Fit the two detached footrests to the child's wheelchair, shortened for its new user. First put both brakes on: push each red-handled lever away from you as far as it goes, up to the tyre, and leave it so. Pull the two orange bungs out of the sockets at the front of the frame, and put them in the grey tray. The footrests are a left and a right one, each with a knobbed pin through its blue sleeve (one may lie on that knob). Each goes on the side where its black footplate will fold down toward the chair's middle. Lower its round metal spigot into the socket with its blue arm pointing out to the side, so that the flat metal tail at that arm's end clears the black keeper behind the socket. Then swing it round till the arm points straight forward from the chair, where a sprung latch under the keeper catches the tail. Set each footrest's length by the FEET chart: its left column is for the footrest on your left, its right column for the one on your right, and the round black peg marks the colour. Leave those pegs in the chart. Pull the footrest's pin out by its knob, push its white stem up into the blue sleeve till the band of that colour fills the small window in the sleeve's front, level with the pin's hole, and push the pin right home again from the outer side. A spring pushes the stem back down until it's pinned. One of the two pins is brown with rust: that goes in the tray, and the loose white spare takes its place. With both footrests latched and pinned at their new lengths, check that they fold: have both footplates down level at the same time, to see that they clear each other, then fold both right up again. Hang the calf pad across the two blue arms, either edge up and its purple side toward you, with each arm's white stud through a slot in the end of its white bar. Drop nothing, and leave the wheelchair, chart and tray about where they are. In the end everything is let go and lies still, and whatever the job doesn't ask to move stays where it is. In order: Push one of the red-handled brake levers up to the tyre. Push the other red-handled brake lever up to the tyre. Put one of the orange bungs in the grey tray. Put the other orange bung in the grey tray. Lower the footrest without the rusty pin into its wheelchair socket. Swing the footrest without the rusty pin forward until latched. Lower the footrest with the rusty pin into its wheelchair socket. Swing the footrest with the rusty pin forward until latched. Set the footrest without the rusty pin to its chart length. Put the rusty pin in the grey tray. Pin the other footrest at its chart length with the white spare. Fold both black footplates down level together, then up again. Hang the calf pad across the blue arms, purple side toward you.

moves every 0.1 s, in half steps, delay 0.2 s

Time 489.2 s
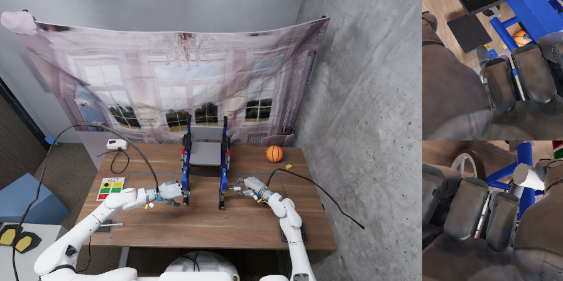C548 R546771403451585517502521402017e598748279 L472764382522591535575462553059e377713292

L587506495545524533500
L589512496544524534500
L597514497542524535500
L599518498542526535500
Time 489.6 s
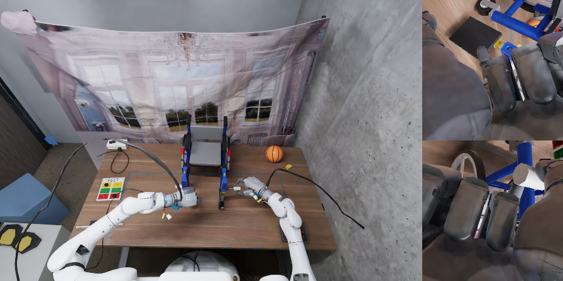C548 R546771403451585517502521402017e598748279 L484766382506581558590470532060e381720296

L597516497540526532500
L588518497537522531500
L568512493527516523500
L551508490517514516500
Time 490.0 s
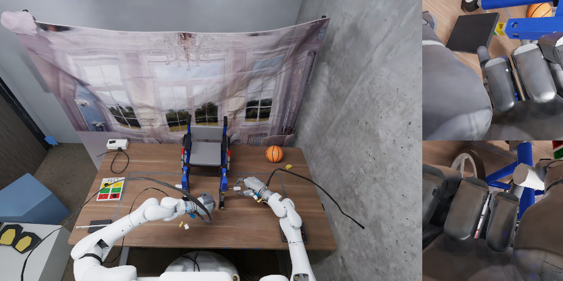C548 R546771403451585517502521402017e598748279 L500771384498560580599489511060e392729306

L526502498509508509500
L513500498
hold
hold
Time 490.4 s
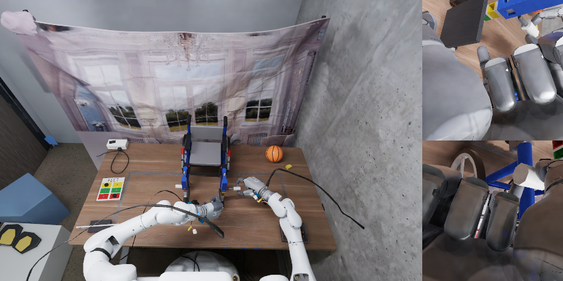C548 R546771403451585517502521402017e598748279 L510773383499548588600501501060e400733312

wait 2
R494496501 L515510504502500499494
R488494499 L528522506501498497494
R485494496 L547542506499500498480
R487496495 L557554507497500499483
R492500497 L547552515497500499490
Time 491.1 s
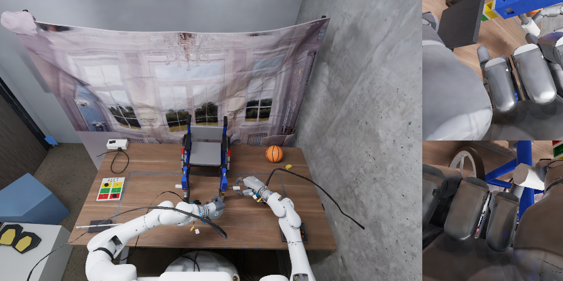C548 R545770404450585517502521402017e598749279 L513776385498546589600501502051e403735313

R496504497 L530542525
R499504498 L511530532
R499504498 L503520530
R499504498 L500508518499500498468
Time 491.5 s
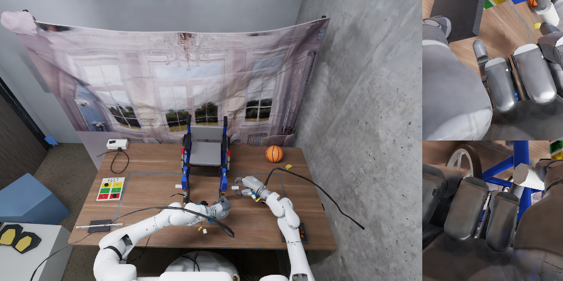C548 R544769403450585517502521402017e598749279 L521785389498547588600500502033e410739315

L501502506499500498468
L501500502500500500495
hold
hold
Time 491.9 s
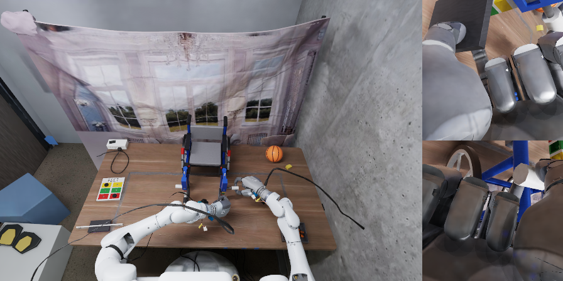C548 R544769403450585517502521402017e598749279 L521787392498547588600500502005e412739316

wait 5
L500486500
L502474499
L503460501
L504448503
L504442503
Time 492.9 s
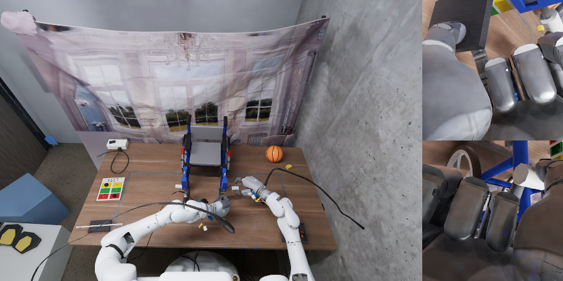C548 R544769403451585517502521402017e598749279 L521786392498548588600501502005e412738316

L504442503
L504444503
L504444503
L504450503
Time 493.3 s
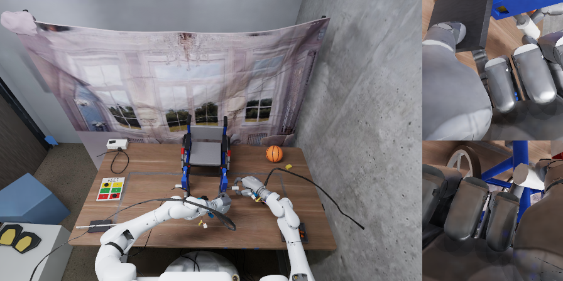C548 R544769403451585517502521402017e598749279 L521777391498549587600501502005e411736319

L504456503
L504470503
L504480503
L504488503
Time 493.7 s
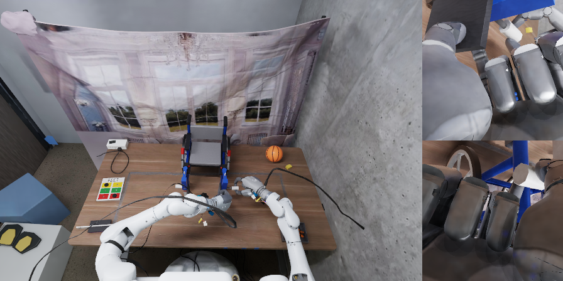C548 R544769403451585517502521402017e598749279 L521770391498548587600501502005e412734321

L504490503
L504490503
L504490503
L502490504
L502492504
L501494502
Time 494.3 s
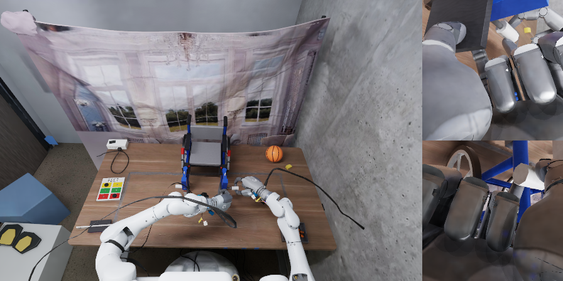C548 R544769403451585517502521402017e598749279 L521769391498548588600501502005e412734321

L501496502
hold
hold
hold
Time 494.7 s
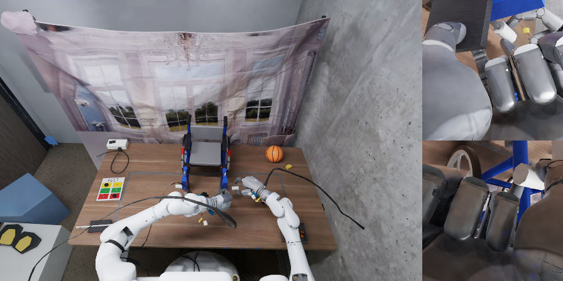C548 R544769403451585517502521402017e598749279 L521768391498548588600500502005e412734321

R500502500500498504490 L501500502
R498504501499496507490 L501502502
R497504504499496507490
R496502504502496508490 L498506501
R489498505503498505490 L497506499
R486498503 L497506499
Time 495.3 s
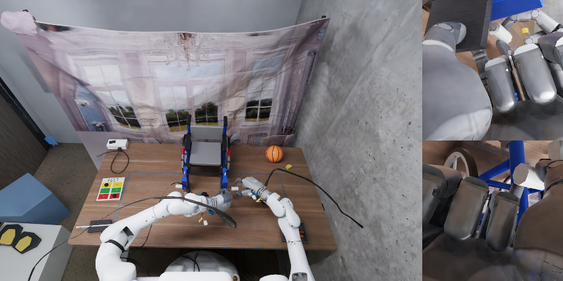C548 R543771403447583515503520402017e597749280 L522768392499547588600500502005e412734321

R482494500 L497506499
R479492499 L497506499
R479494497 L497506499
R480496496 L497504499
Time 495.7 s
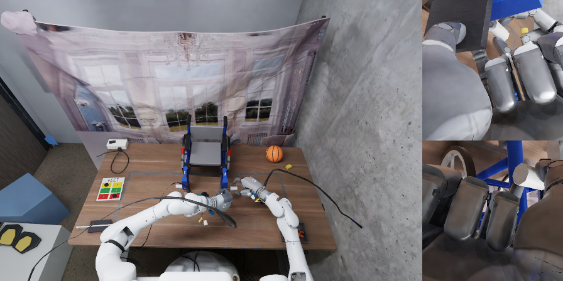C548 R542771404446583516503520402017e596750280 L522768392499547588600500502005e412734321

R480496496
R482496495
R482494495
R482494495
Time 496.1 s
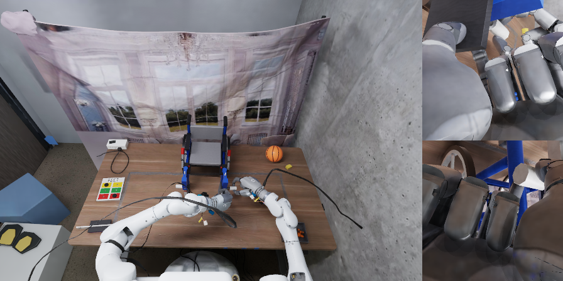C548 R541771404447583516502520402017e596750280 L521768392498547588600500502005e412734321

R482494495
R482494495
R482494495
R482494495
R482494495
R482494495
R482494495
R482494495
R482494495
R482494495 L502504499
R482494495 L500506500
R484494495 L500508500
R494494496 L500506500
R495496498 L500504500
R495496498
R495496498
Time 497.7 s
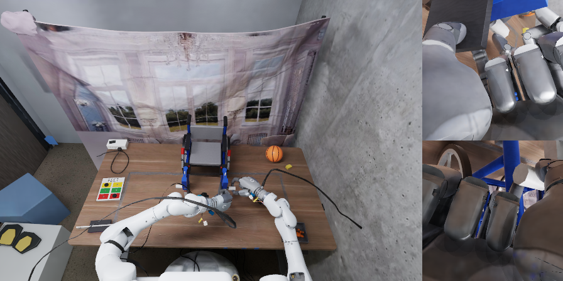C548 R539771404446583516503520402017e596750280 L521769392498547588600500502005e411734320

R496496497
R496498497
hold
hold
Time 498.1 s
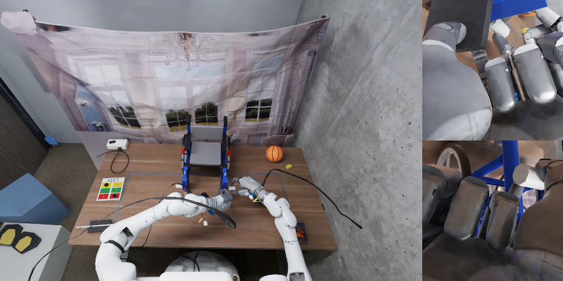C548 R539771404446582516503521402017e596750280 L521769392498547588600500502005e411734320

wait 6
R490498498
R481498498
R475498499
R474500497
R483500497
R489500496
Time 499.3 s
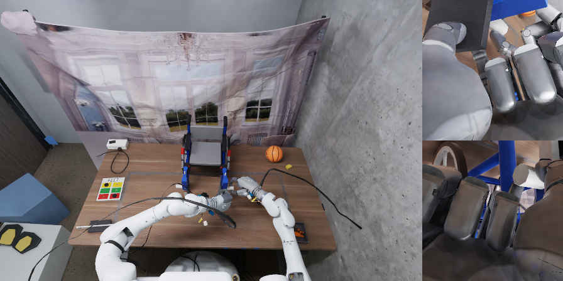C548 R537770404446582516503521402017e595751280 L521769392498547588600500502005e411734320

R492500497
R492500497
R492500497
R492500497
R492500497
R492500497
R492500497
R492500497
R492500497
R492500497
R492500497
R492500497498498501518 L500502500500500500531
R492500497498498501518 L500502500500500500531
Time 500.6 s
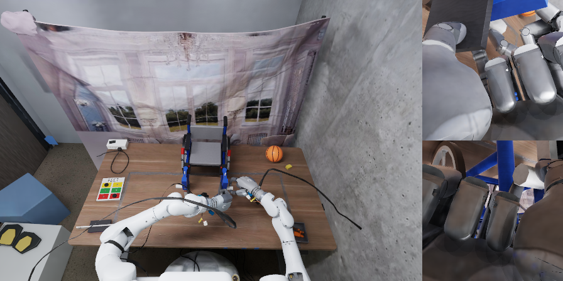C548 R536770404446583516503521402017e594751280 L521769392498547588600500502005e411734320

R493498499500500500514 L501500497500500500520
R510502506 L504496498
R509502505 L504496498
R508502503 L502496499
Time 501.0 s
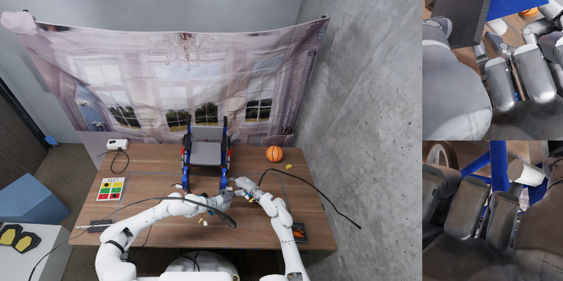C548 R534770403445582515505521402030e594751280 L521770392498547588600500502030e411734320

R506504504 L502496499
R514486497 L498498483
R521468492 L496500464
R531444476506496495500 L482508440
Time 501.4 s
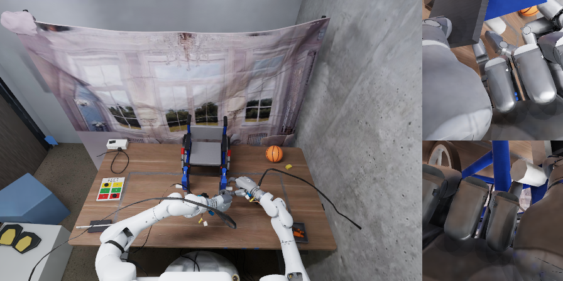C548 R534770403445582515504521402030e594751280 L521770392498547588600500502031e411734320

R535430463510492488500 L468512426498500496500
R524438437523484473500 L426518436501500493500
R511452419536476460500 L388522450506500490500
R498468410539470456500 L363526458515508499500
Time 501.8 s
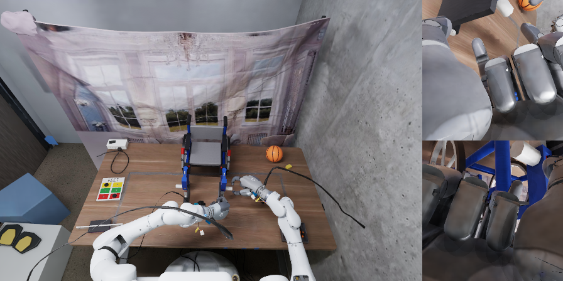C548 R540759397450585517509525404030e599748276 L516770380500547588600498502031e403735312

R496472415537470457500 L366526450521520507500
R489478427538468459500 L370526486527532518500
R482482437538468459500 L375528522528538524500
R474490452538468459500 L394524561524532526500
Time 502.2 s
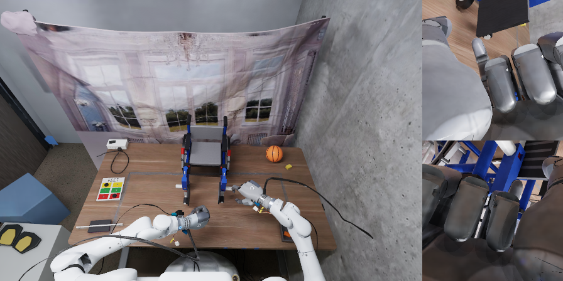C548 R540753383468590531533541415030e606743268 L495773373507537593600496494031e382724293

R469494460540466460500 L415522577520526523500
R464500468539466461500 L458512581512516512500
R464504477539466461500e505494511 L487510573504506504500
R463506487540464463500 L508506556e527546527
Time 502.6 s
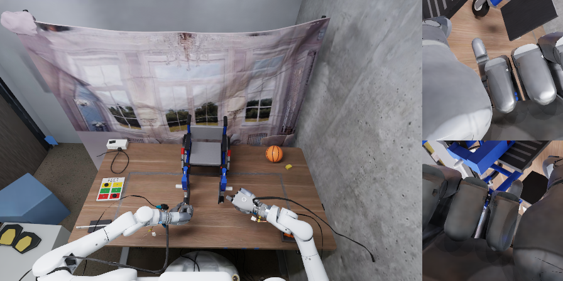C548 R536752373487584553567547442030e608740265 L475778383528523593593517468031e376713288

R460512491540464463500 L509506545e524540522
R462516499540464463500 L504502527
R462518503540462464500 L499502512
R467524510540462464500 L498498505
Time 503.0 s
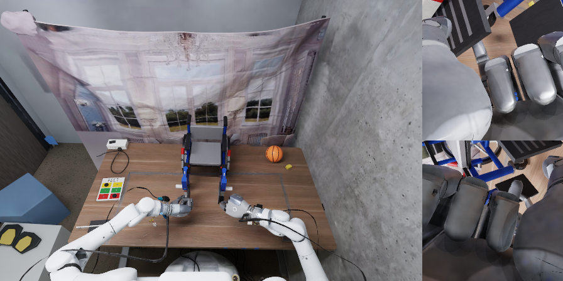C548 R531754372494571570587538469030e608740267 L475780392529522593593518467031e380720293

R470528511539464465500 L499498503
R476536514539464465500
R480544519539462465500 L499498503
R486552522537464466500
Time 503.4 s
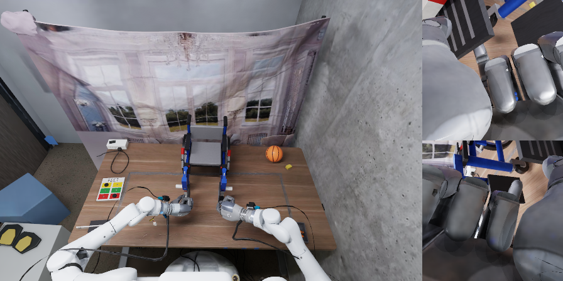C548 R526758377490545589599514504030e612735271 L475780393529522593593518467031e381720293

R489554528537466466500
R485544538524476477500
R483534546510486488500
R485516550504494496500
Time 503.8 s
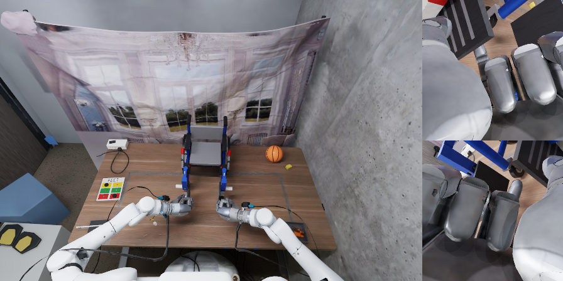C548 R525765383478524595596488525030e617728274 L475780393529522593593518467031e381720293

R485508546
R491502527
R495500509
hold
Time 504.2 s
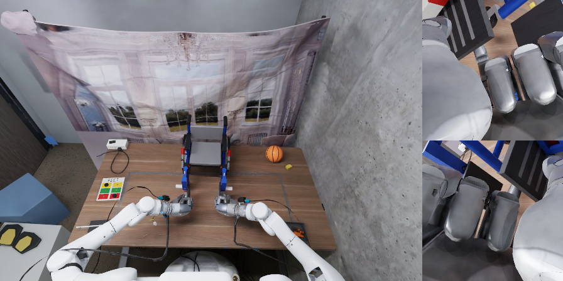C548 R522770392474521594594482530030e614730283 L475780393529522593593518467031e381720294

hold
hold
R483502502500504500500 L516500501501498502500
R469504504499506498500 L532502502
R453510501503502492500 L547512497502502508500
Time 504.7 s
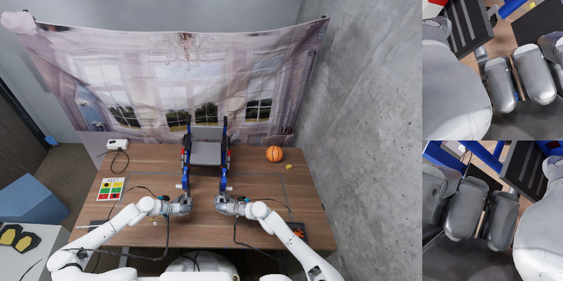C548 R521771393474521594594482530030e613731285 L475780394528522593593519468031e381721294

R450518502506498486500 L547524497505504515500
R453530499505494482500 L544534494504506518500
R457536499505492482500 L539540494504508518500
R468540498505494479500e490488547 L529546495503506521500
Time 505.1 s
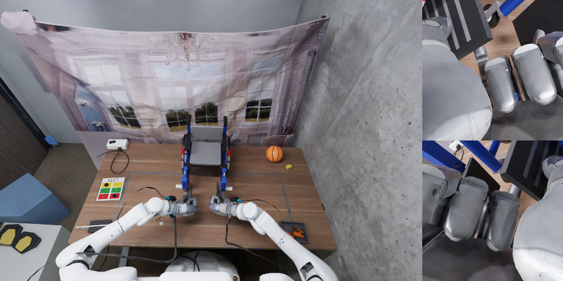C548 R515775394478521595593474527030e609734290 L482783395527521594591527468031e385725298

R475548499505494478500e493482550 L522552494503506521500
R488550499504492476500 L513554494504506522500
R497552499506492475500 L504556494504506522500
R504544498505494479500 L497548495503506521500e509490527
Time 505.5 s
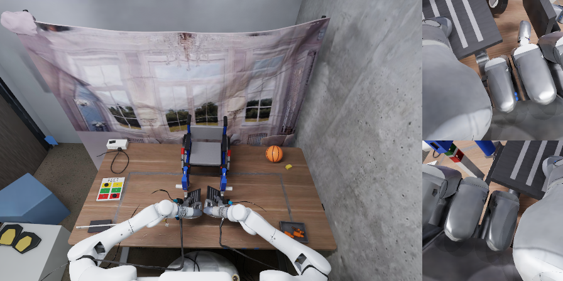C548 R510782394477521595588462529030e607734297 L487790395527521594585540466031e390729302

R504540496503496483500e503474532 L493540495502504517500e503480530
R503522496500498491500e505474529 L494522496501504511500
R504510498 L496512496
R504506498 L496508496
